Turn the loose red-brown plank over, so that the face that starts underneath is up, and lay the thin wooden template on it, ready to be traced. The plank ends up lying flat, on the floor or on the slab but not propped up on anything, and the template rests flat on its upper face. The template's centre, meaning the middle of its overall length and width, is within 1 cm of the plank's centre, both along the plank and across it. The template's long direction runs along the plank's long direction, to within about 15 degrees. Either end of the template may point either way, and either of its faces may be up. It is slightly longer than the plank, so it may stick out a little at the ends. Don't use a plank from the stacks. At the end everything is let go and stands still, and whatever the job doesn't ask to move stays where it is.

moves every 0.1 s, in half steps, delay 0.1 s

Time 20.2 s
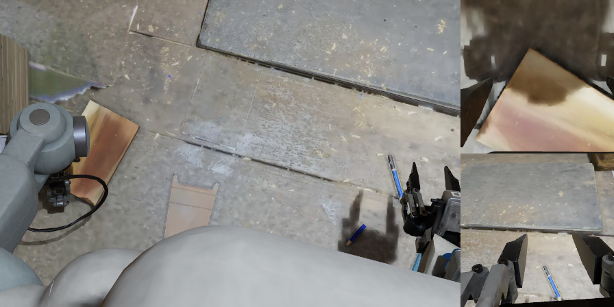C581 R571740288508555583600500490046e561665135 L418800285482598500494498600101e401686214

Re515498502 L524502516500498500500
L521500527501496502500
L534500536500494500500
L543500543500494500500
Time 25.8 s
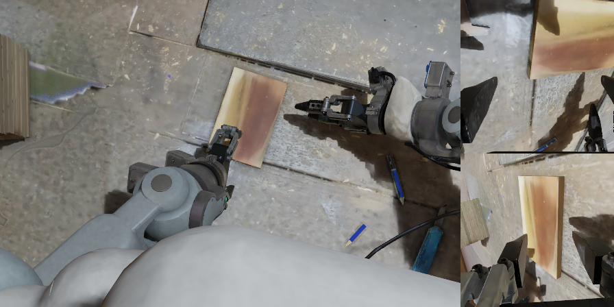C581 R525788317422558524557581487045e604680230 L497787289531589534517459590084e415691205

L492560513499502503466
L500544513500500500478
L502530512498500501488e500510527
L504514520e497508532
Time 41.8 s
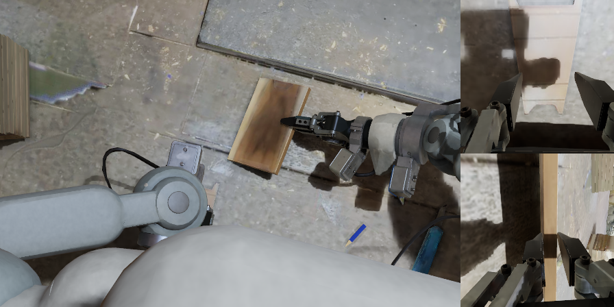C581 R513789303415550519452413512025e601674245 L476784267502600501598498478059e393681248

R501502502501500497540 L501526491498500501528
R498502501501500497540 L501530489498500501517
R498504501499500498537 L500530492500500500508
R498504501499500496522 L498530492
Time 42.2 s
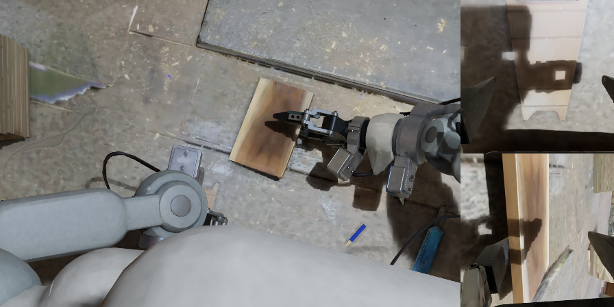C581 R512789303416551518450414512081e601674245 L476789266502600500598498478096e394682248

R499504503499500496509 L500530492
R506502500499500496500 L500530494
R516506497498500492500 L500530494
R525500494498500486500 L500528494
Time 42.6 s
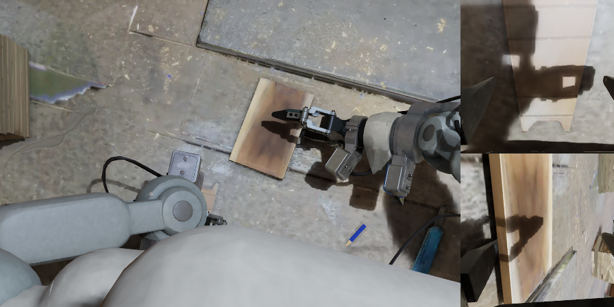C581 R513791303418554518447416513096e602673245 L476795265502600501598498478097e395683247

R529492493497500482500 L501524496
R532464490497500490500 L501518497
R532442488 L501512497
R524462490 L502506499
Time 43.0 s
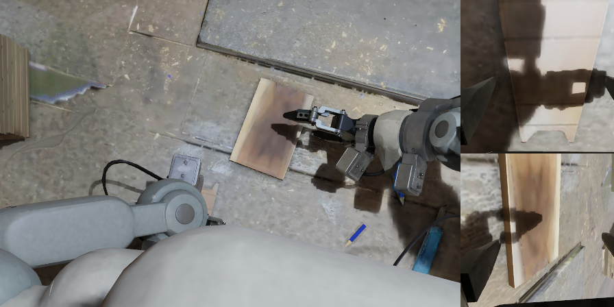C581 R519787302423561517440421515096e609667244 L475799264502600500598498478097e397684247

R520462492
R524456488 L504500501
R533454492 L506500500
R522462491 L506500498
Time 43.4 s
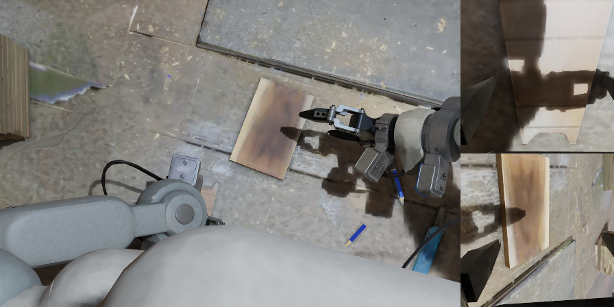C581 R525779300423561517440421515096e616660240 L475800264502600500598498478097e397684247

R510476493
R511482495
R513484494
R515484495
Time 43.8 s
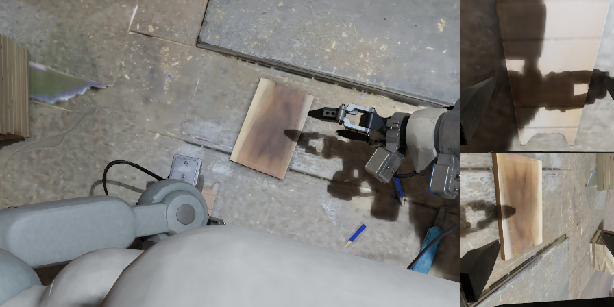C581 R527773299423561517441421514096e620656238 L475800264502600500598498478097e397685247

R513488496
R511488496
R511490496e508482504
R511490496e508482504
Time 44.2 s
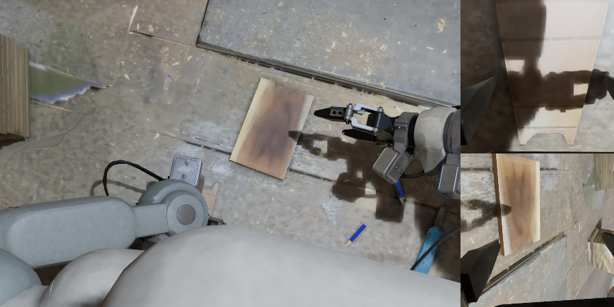C581 R529771299423561517441421515096e622654237 L476800264502600500598498478097e397685247

R509492495
R505496496
hold
hold
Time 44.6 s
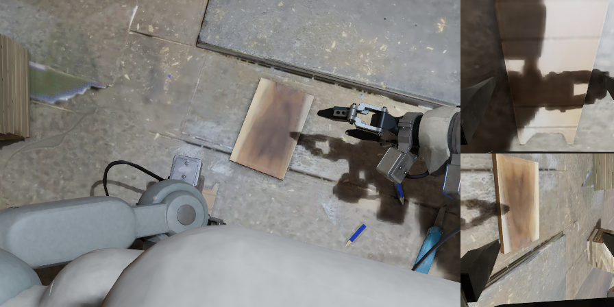C581 R530769298423561517440421514096e623652237 L476800264502600500598498478097e397685247

R504500499
hold
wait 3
L500500500500500500494
L500500500500500500494
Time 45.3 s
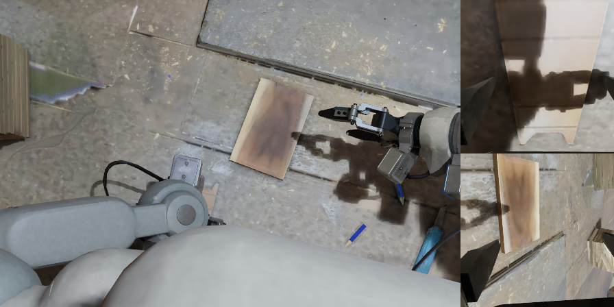C581 R530769298423561517440421515096e623652237 L476800264502600500598498478096e397685247

L500500500500500500488
L500500500500500500488
L500500500500500500488
L498500501500500500488
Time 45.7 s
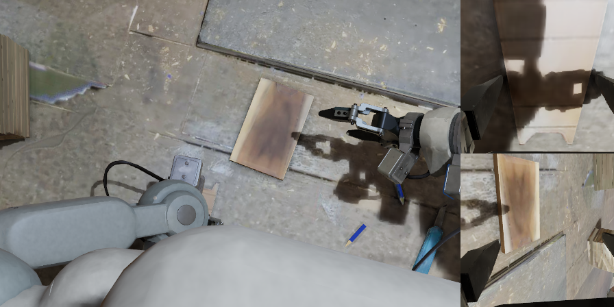C581 R530769298423561517440421515096e623652237 L476800264502600500598498478084e397685247

L498500501500500500488
L498502501500500500488
L496502501500500500488
L496504499500500500488
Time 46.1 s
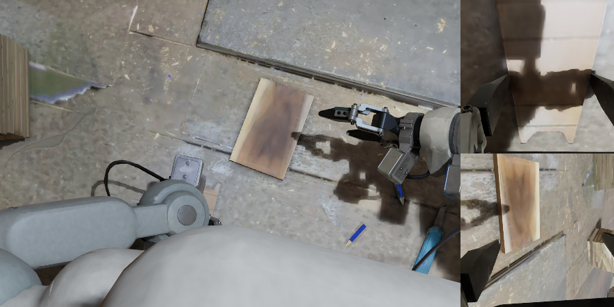C581 R530769298423561517440421515096e623652237 L476799264502600501598498478073e397685247

L496500499500500500488
L496500499500500500494
L496502499498500501494
L496502499498500501494
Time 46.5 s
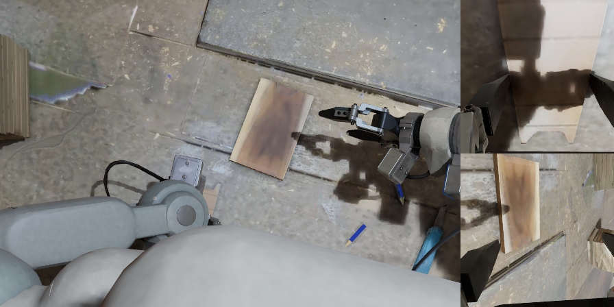C581 R530769298423561517440421515096e623652237 L476799264502600501598498478072e397685247

L496502501500500500504
L496502501
L496502501
L496502501
L496502501
L496502501
L496502501
L496502501
L496502501
L496502501
L496502501
L496502501
L497488503
L499476504
L512468517
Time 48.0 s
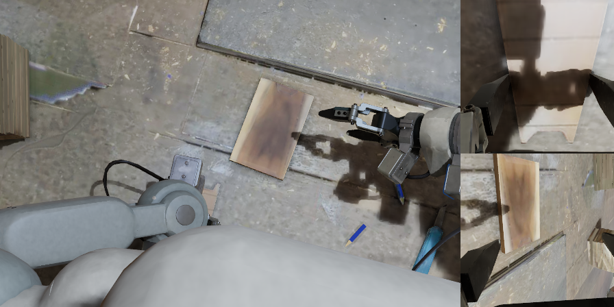C581 R530769298423561517440421515096e623652237 L476798264502600501597498478072e397684247

L523468528500502500500
L538476549500506500500
L551482557500508500500
L536490549
